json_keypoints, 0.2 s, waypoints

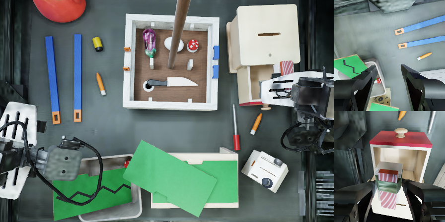R 90 -283 154, 27 -16 -95, -5 98 -18, 40. L -50 243 208, 0 0 -100, 98 -17 0, 42. Camera -2 3 701, 3 -3 -100, 0 -100 3
{"right": {"points": [57.0, -264.3, 267.7, 91.3, -312.8, 159.2, 88.3, -253.8, 148.5]}, "left": {"points": [-49.8, 242.9, 327.7, -19.8, 238.1, 207.6, -80.6, 248.8, 207.9]}}

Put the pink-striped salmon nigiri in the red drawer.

{"right": {"points": [58.4, -264.1, 261.4, 92.3, -293.8, 149.7, 91.3, -274.2, 146.0]}, "left": {"points": [-49.9, 242.8, 327.7, -19.6, 237.9, 207.6, -80.9, 248.8, 207.8]}}
